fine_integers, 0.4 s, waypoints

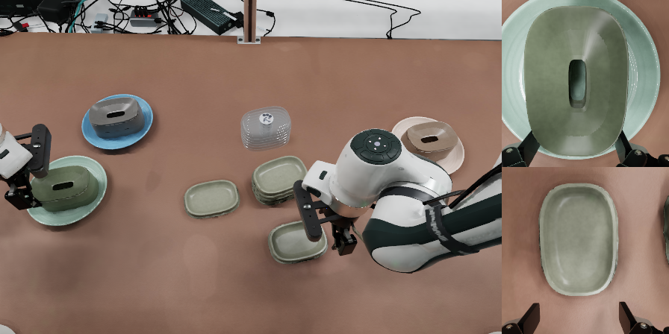R 285 -190 36, 0 0 -100, 97 23 0, 88. L 370 517 47, -1 -1 -100, -97 -24 2, 83. Camera 0 0 802, 51 0 -86, 1 -100 1
28450,-19031,3583,19511,24606,-58,8795,36962,51663,4725,24603,-19287,-80,8273

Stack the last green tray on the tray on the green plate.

28453,-19034,3582,19490,24615,-57,8831,37343,51857,4320,24676,-19360,21,7008
